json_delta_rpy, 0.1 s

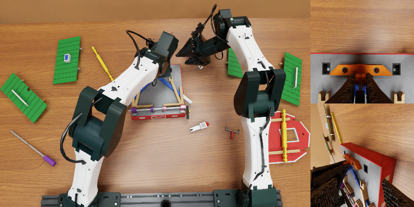R 508 -83 93, -2 80 -60, -1 -60 -80, 60. L 473 26 71, 43 2 -90, 3 -100 0, 14. Camera 67 33 789, 35 0 -94, -2 -100 0

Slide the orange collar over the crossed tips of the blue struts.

{"left": {"rotation": {"roll": 0.0, "pitch": -0.5, "yaw": 0.1}, "grip": 0.00}}
